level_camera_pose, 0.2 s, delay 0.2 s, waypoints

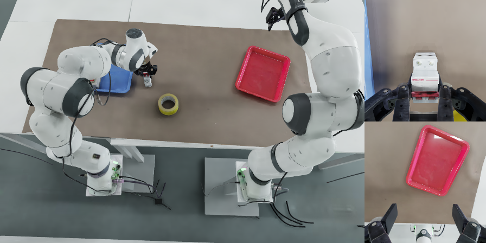R 435 756 713, 1 100 -3, 100 -1 -2, 88. L -183 1101 688, 2 100 -1, 100 -2 5, 36. Camera 1142, 1 94 35, 100 -2 0
R609689428501600497600499498088 L454775422502600499600498505036

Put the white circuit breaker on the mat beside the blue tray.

L454775422500600500600500505061
